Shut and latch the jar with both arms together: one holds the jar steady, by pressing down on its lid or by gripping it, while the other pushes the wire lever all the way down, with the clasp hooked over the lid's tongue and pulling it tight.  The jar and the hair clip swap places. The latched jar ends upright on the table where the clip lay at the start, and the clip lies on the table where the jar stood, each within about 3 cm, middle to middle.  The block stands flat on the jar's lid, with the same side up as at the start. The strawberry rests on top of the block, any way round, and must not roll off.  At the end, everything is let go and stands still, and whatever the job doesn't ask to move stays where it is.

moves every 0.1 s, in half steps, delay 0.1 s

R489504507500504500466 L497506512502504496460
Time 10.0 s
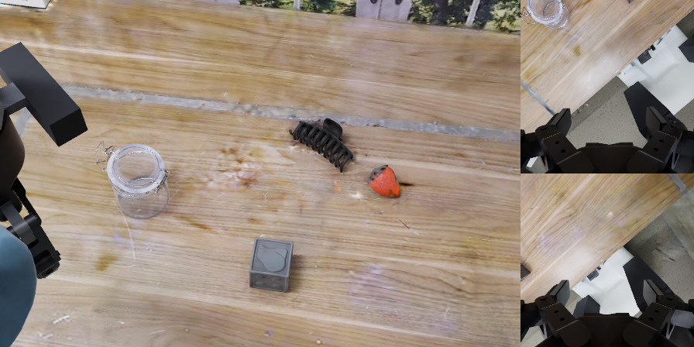C556 R567626292498600499563500422085 L442623312499600499564500423085

R477508515500506500466 L494514523501510492460
R444520536500514502468 L486534554502522480460
R421528551498520504484 L478550575503532472460
R391538568499528506500 L469568604506544463460
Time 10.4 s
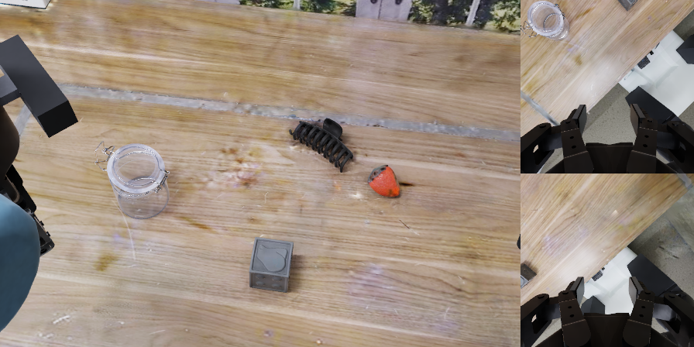C556 R561628297497600499558501419052 L441626318507600500557496418045

R381542575498532504500 L466574614506550459460
R372546580498534504500 L463580623505554455475
R374544582498532504500 L465578622505552453491
R374544580499532506500 L465578622507552455500
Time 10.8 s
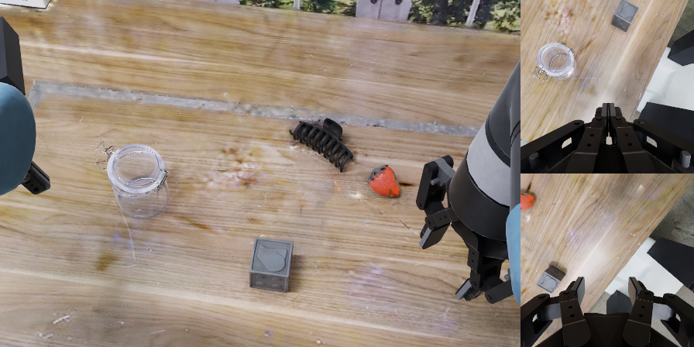C556 R540635311494600499541502409051 L435639339533594498526489404001

R374544580499532506500 L465578622507552455500
R374544580499534506500 L463576623507552455500
R374544582498534504500 L463576623505552453499
R374546580498532504500 L465570608506546459499
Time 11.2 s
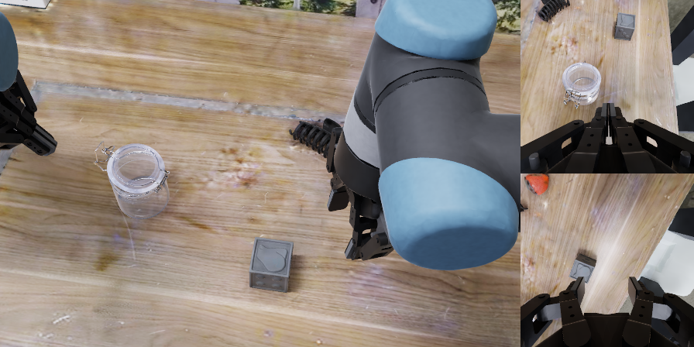C556 R517643326491600501521503402051 L429653362557581487490491401002

R374546580498532504500 L470564598506542463499
R374546578499532506500 L479546565503530475499
R374544580499534506500 L485532544502520482499
R374546580496534504500 L492516515499508492499
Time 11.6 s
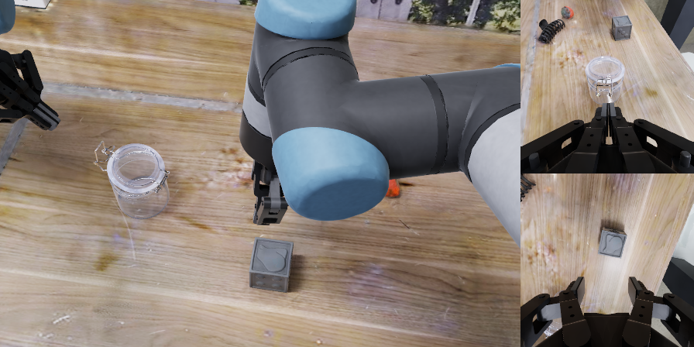C556 R494651341488599503500503400051 L424662379568569474465499406002

R374546580496532504500 L495510507
R374546578498532504500 L500504498
R374546578498532504500 L500504498
R385544573498530504500 L500504498
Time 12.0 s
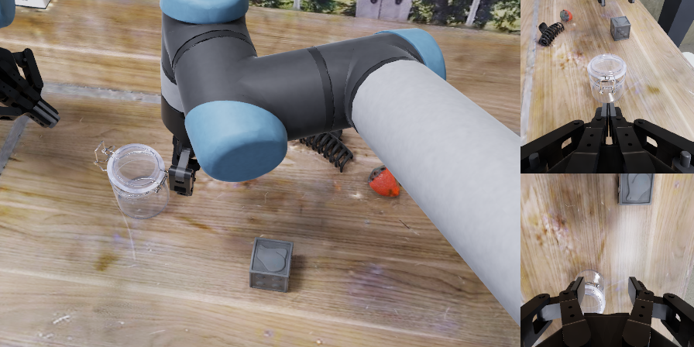C556 R472658356486599505479501402051 L423663380569567472462501407002

R396540566498528504500 L500504498
R428530544498520502500
R451522527498514502500
R479512510
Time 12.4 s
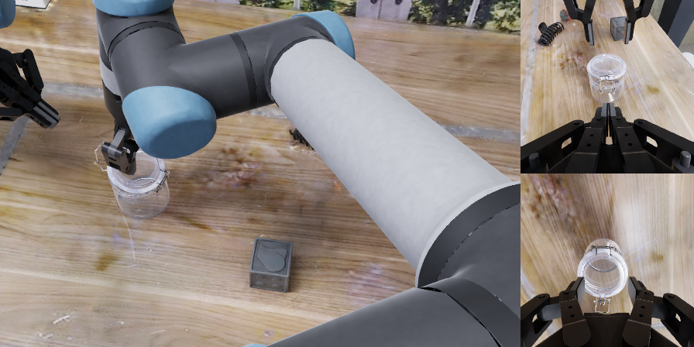C556 R454664368484599507463500407051 L423664380569567472462500407002

R490508501
R498506496
R500506496
R498504496
R498504496
R500504498
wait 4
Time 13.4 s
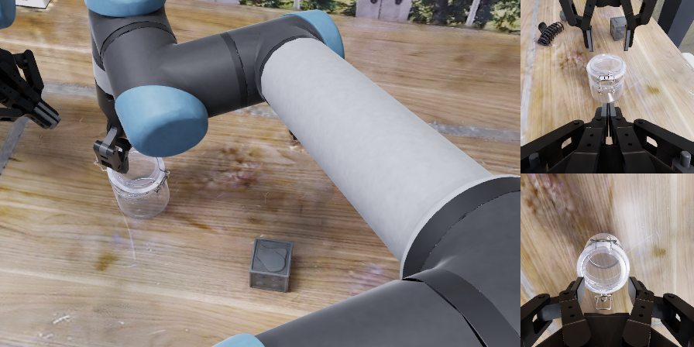C556 R453665368484598507462500407051 L423664380569567472463500407002

R502516502
R502528504
R501540506
R499540508
R497534508
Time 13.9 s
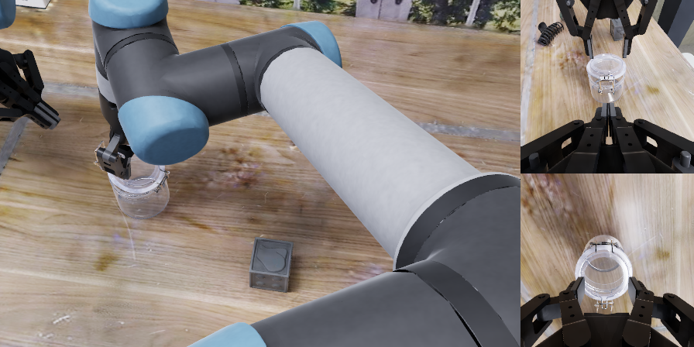C556 R453670369484598506462500407051 L424664380569567472463500407002

R495526507
R496516502
R498510502
R500504500500500500534
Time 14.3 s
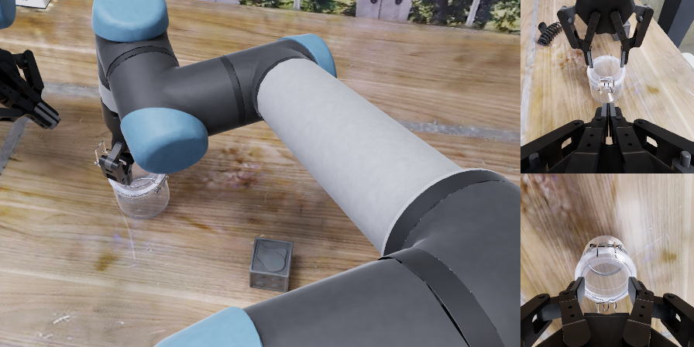C556 R452675370484598506462500407051 L423664380569567472463500407002

R500504500500500500534
R498512500500500500532
R498520500500500500519
R496528500500500500507
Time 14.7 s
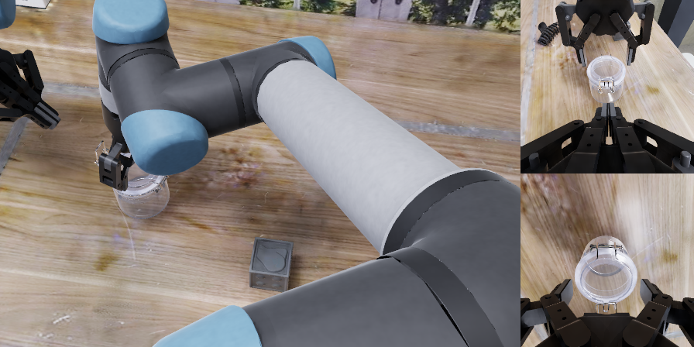C556 R452676370484598506462500407081 L423664380569567472463500407002

R496528500
R496526502 L510500495
R498522500 L521502492
R498518500 L544500483
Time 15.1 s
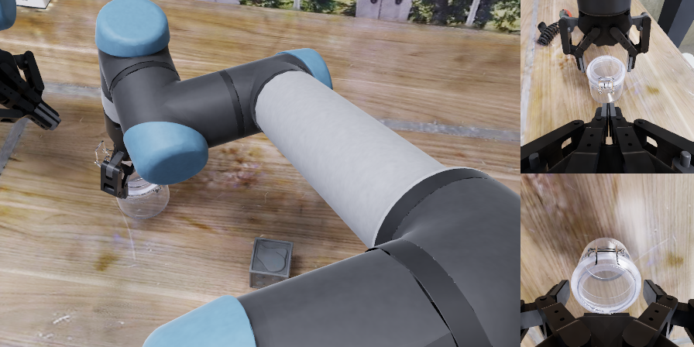C556 R452681370484598506462500407085 L424664380569567472463500407002

R498514500 L562498479
R496510500 L574496476
R498506500 L574496476
R498502500500500500460 L560494481
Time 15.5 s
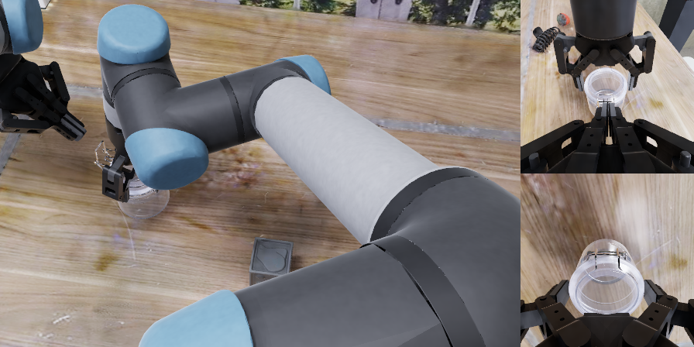C556 R451683370484598506462500407085 L434666376569566472463499407002

R498500500500500500460 L545492487
R498498500500500500460 L524492495
R500496498500500500460 L512492499
R500496498502500500460 L504492502
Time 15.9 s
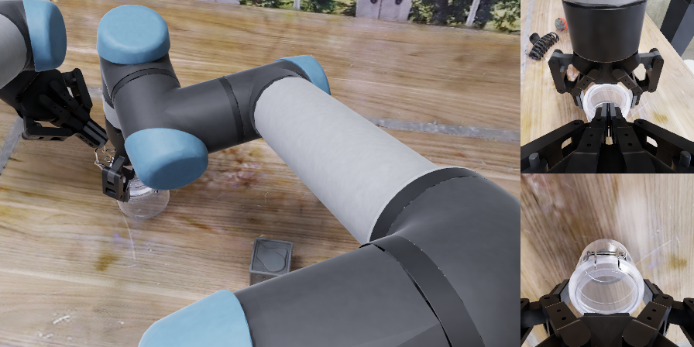C556 R451683370484599506462499407079 L441666373569566472463499407002

R500496498502500500460 L504492502
L504492502
L502494502
L502496502
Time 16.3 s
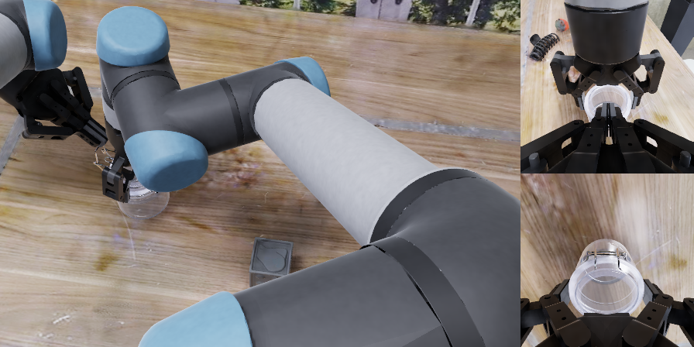C556 R451683370484598507462500407079 L442665373569567472463500407002

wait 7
L500512500
L500524500
L489532505
L475534509
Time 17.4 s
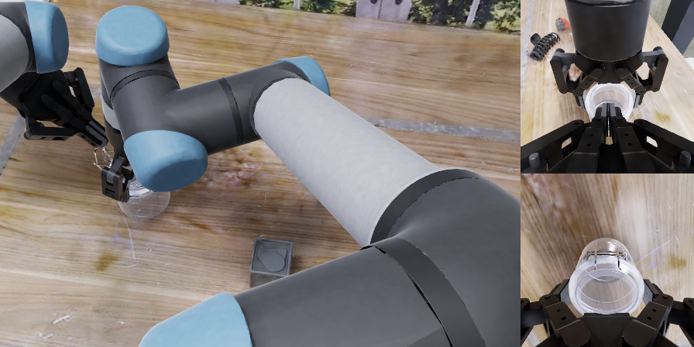C556 R451683370484598507462500407079 L442667374569567472463500407002

L457534515
L450532518
L448536518
L453542515
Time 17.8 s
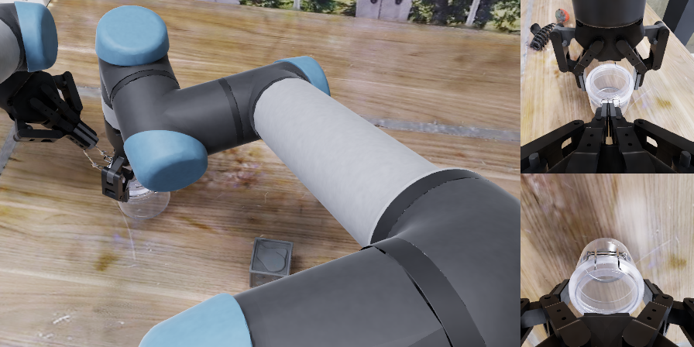C556 R451682370484598507462500407079 L434672377569567473462501407002

L465546510
L476546505
L488548499
L494552497
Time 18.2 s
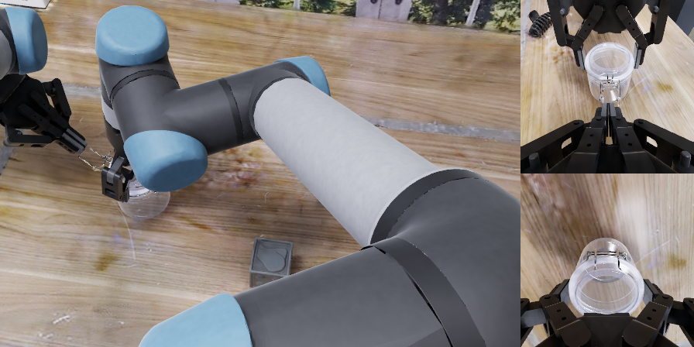C556 R451682370484598507462500407079 L430677379569567472462501407002

L503552494
L511550491
L521546486
L524546483
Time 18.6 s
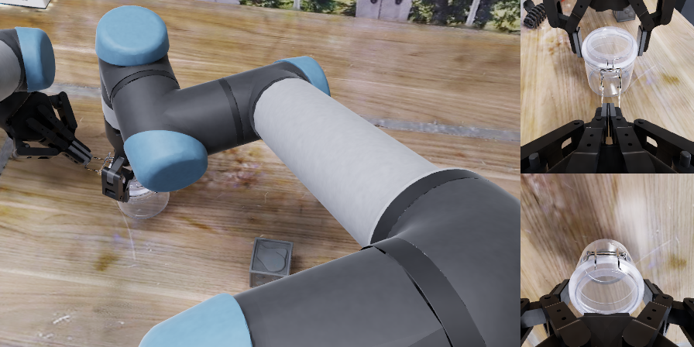C556 R451682370484598507462500407079 L431685379569567473462501407002

L526540483
L525536485
L519524488
L513516491
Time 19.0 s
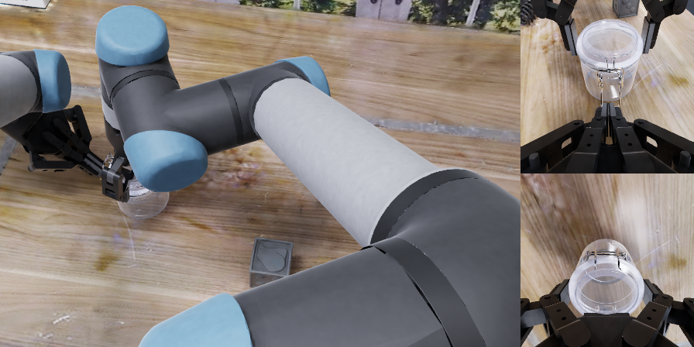C556 R451682370484598507462500407079 L435690377569567473462501407002

L507510491
L507508491
L503506494
L502504496
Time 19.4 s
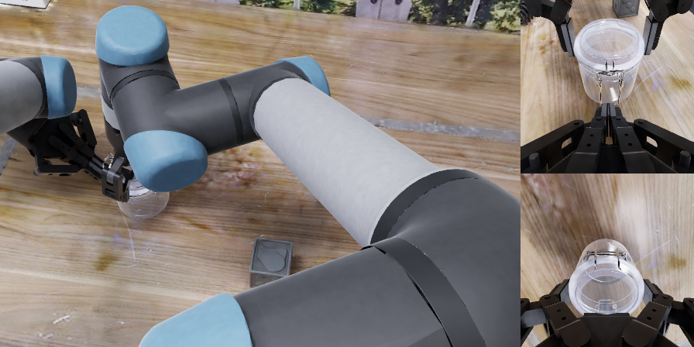C556 R451682370484598507462500407079 L437691376569567472462500407002

L488494501
L479484506
L481486506
L490494501
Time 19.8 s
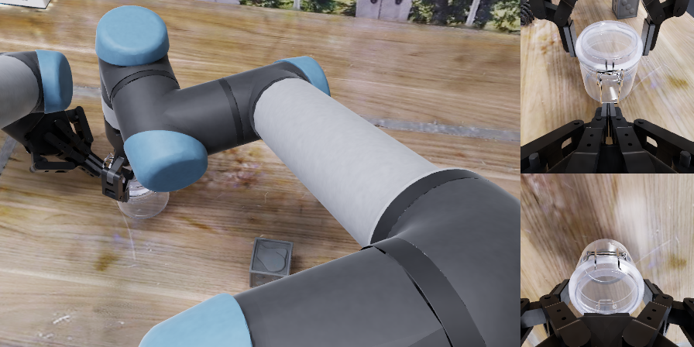C556 R451682370484598507462500407079 L435689377569567472462500407002

L496502498
L496502498
L496502498
L496502496
L498502496
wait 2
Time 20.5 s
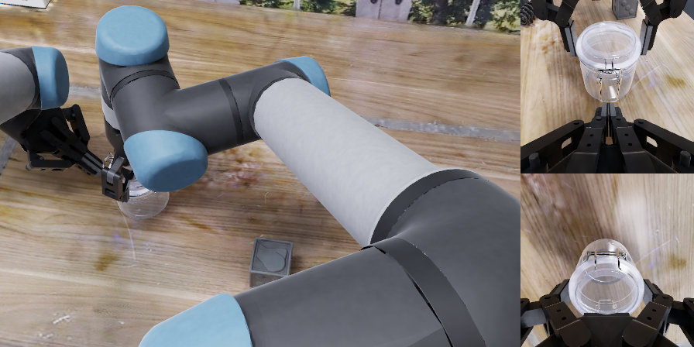C556 R451682370484598507462500407079 L434689377569567472462500407002

hold
R500488500
R502476500
R517446492 L492490505
R532428482 L485482510
